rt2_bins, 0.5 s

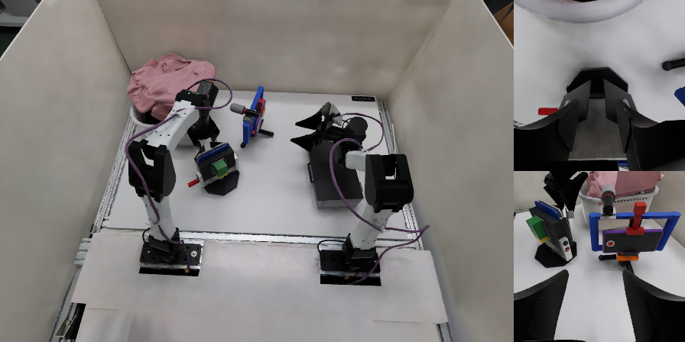R 402 -110 208, 24 97 6, 97 -24 -2, 70. L 381 220 150, 27 17 -95, 58 -82 2, 49. Camera -200 26 988, 49 0 -87, 4 -100 2

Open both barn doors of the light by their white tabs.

0 128 128 128 128 128 128 46 134 133 128 132 123 129 23
